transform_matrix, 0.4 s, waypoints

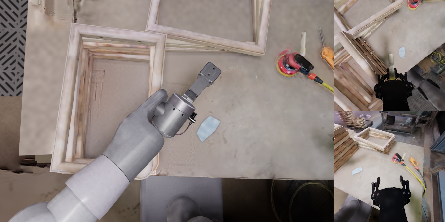R 359 -440 303, 76 29 -58, 36 -93 0, 71. L 452 86 317, 21 -22 -95, -62 -78 4, 18. Camera 340 198 1164, 12 -7 -99, -2 -100 7
right matrix: 0.545 0.356 0.759 0.359 0.212 -0.935 0.286 -0.440 0.811 0.005 -0.584 0.303; gripper: 0.071
left matrix: 0.755 -0.622 0.205 0.452 -0.585 -0.782 -0.215 0.086 0.294 0.043 -0.955 0.317; gripper: 0.018

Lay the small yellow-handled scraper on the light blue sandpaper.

left matrix: 0.712 -0.695 0.103 0.423 -0.678 -0.718 -0.158 0.002 0.184 0.043 -0.982 0.178; gripper: 0.000
